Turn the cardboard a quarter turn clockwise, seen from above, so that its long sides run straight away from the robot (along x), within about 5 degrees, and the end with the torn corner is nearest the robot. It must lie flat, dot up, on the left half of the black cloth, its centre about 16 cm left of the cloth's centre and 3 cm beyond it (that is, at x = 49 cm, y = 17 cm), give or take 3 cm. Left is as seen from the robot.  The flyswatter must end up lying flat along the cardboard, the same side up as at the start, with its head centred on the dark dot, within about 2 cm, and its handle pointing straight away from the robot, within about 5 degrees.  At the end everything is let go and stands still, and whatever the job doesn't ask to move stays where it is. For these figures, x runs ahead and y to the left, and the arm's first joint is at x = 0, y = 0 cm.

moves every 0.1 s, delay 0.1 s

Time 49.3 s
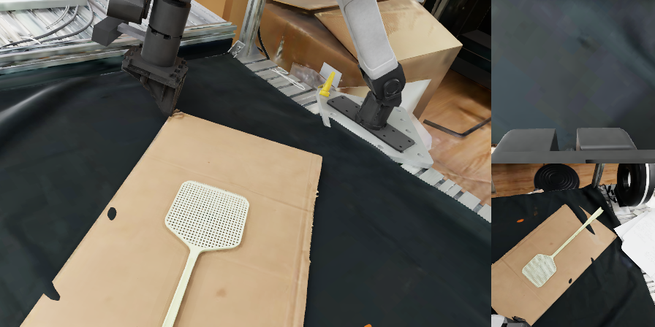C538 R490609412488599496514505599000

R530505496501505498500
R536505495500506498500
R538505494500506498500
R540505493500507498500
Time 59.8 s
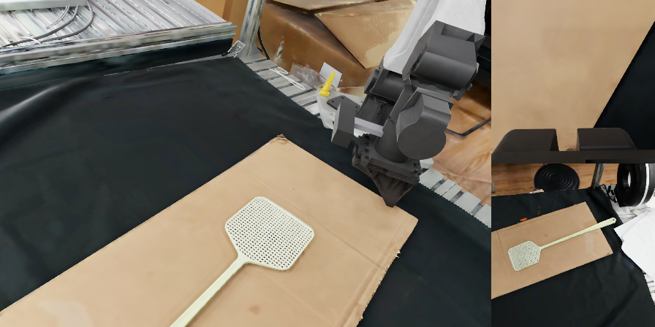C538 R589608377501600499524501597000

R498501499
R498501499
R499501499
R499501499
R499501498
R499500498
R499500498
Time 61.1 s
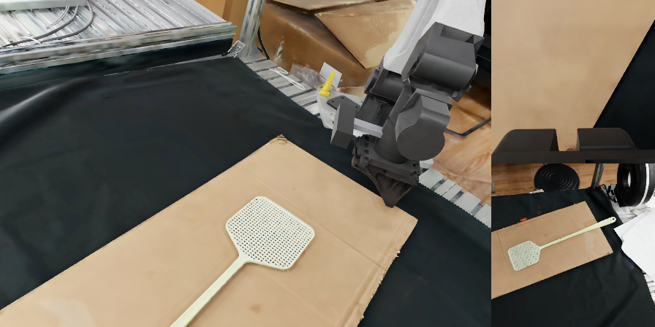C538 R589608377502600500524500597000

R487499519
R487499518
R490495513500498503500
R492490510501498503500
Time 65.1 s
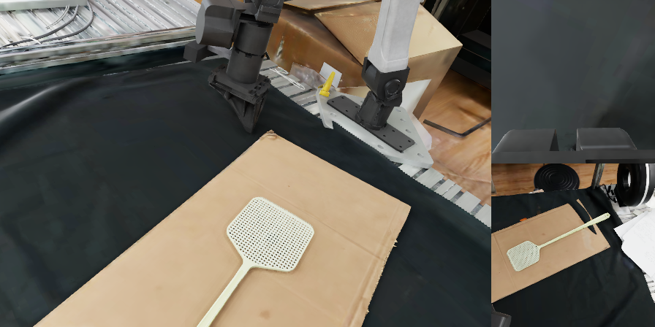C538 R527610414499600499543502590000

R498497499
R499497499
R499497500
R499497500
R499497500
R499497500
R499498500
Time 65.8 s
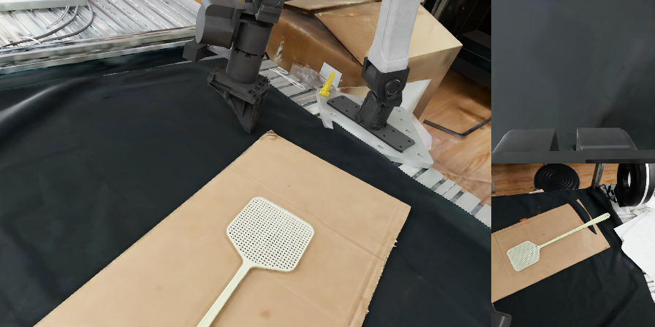C538 R527610414498600498543503590000

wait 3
R504500500
R509501499
R516501498
R522503498
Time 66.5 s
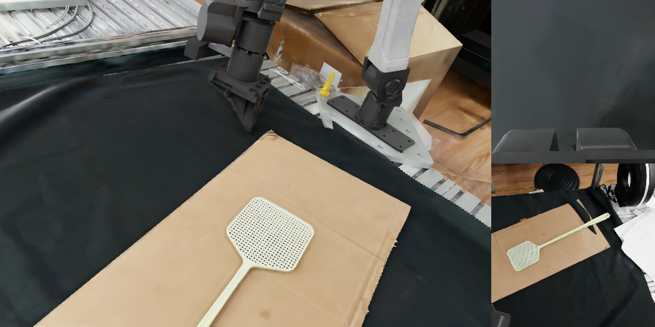C538 R527609414497600498544503590000

R521504497
R518503496500502500500
R516503494500504500500
R517503493500505500500
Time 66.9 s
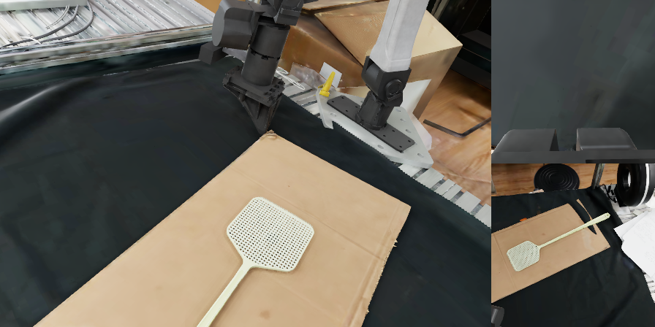C538 R534609413498600498544503590000

R521503491500506500500
R525504490500507500500
R527504489500508499500
R527503489500509499500
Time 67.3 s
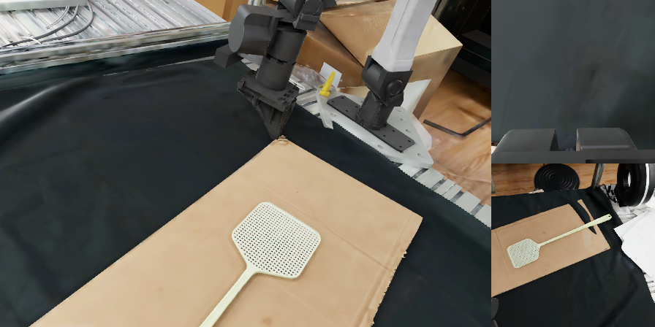C538 R540609411497600497547504588000

R524503489500509499500
R523504489500509499500
R518504491501508499500
R514504493501507499500
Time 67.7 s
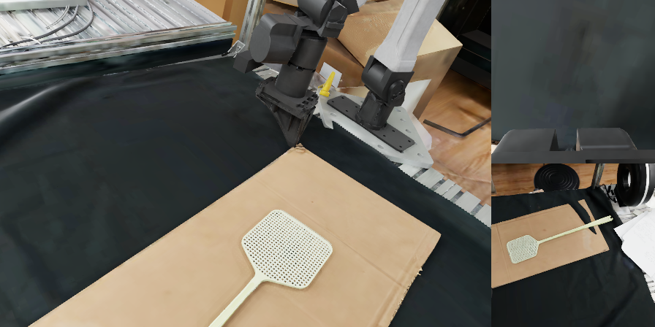C538 R549608406496600497554505584000

R508504497501505499500
R505504500501504499500
R504504501
R504504502
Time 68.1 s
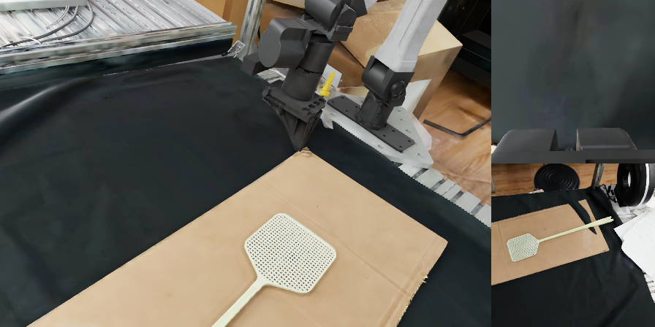C538 R550608405496600497557505582000

R504504502
R504504502
R503504502
R502503501
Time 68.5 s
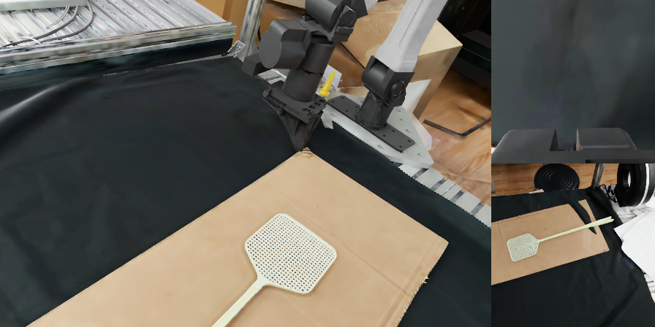C538 R551609405497600497558504581000

hold
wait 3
R504501498
R507501496500502500500
R513500493500504500500
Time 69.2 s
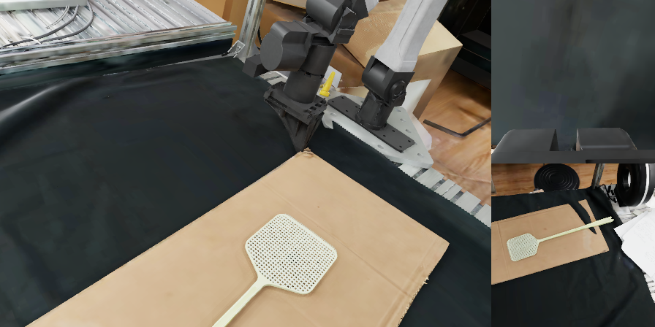C538 R552609405497600498558504581000

R516499490500506500500
R518497487499507500500
R519497485499508500500
R519497486499509500500
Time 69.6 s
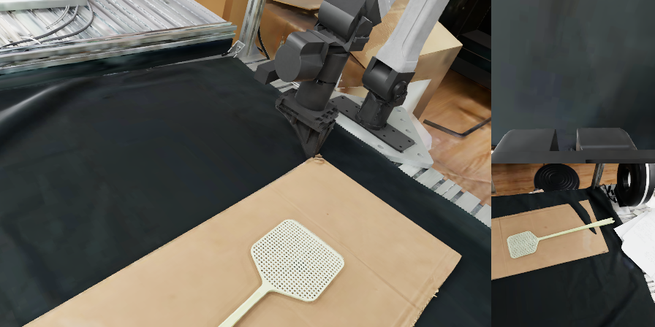C538 R558610401497600498560503580000

R518497487499510500500
R514497490499509499500
R511497492499508499500
R503490499500506499500
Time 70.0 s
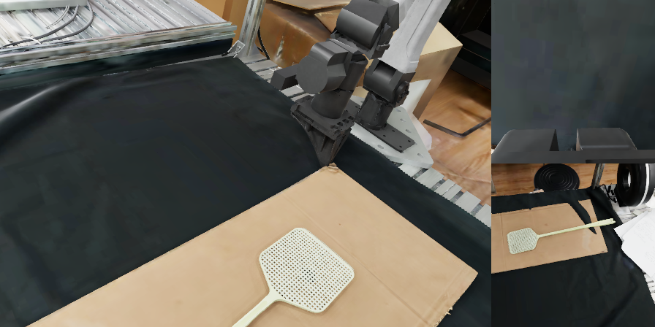C538 R563610398496600497564505577000

R499482505500504499500
R492464513500503499525
R485448516500502499525
R482442518500501498540
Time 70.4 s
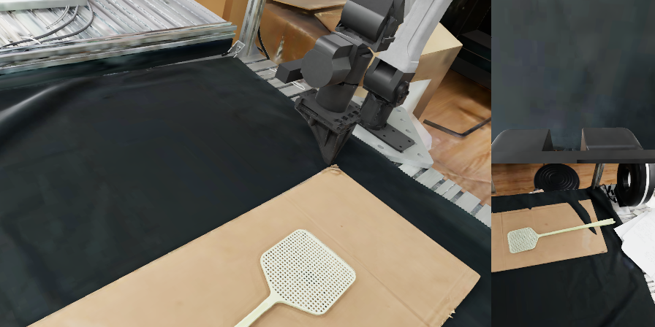C538 R563605399496600498568504573015

R488444520502498496524
R499459520503496493540
R506470519504496492524
R509483514503496493513
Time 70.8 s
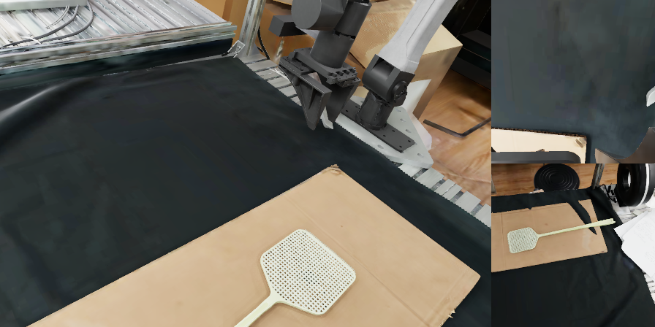C538 R555589402495600497570506571068

R508490509502497494500
R506493505501498496500
R502494502500499497500
R500494501
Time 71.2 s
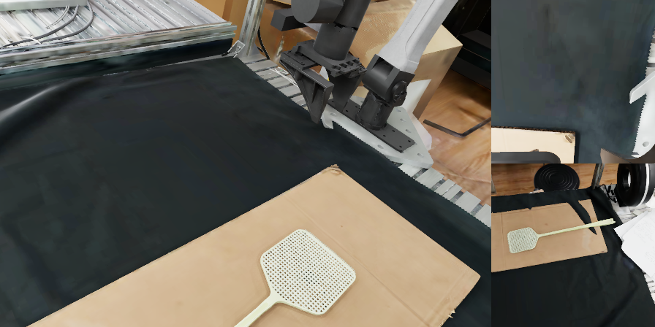C538 R557587405499600500569501573073

R499494500
R499495500
R500497500
hold
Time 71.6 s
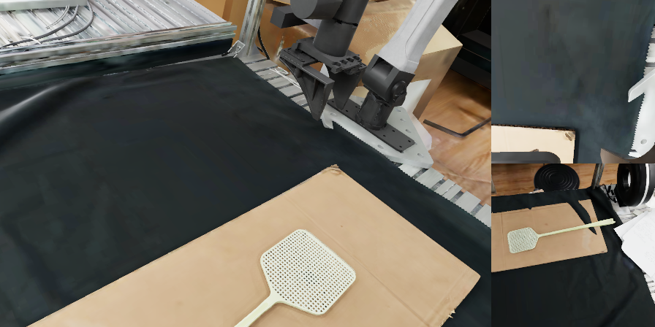C538 R557586405500600499568500573073

hold
hold
hold
hold
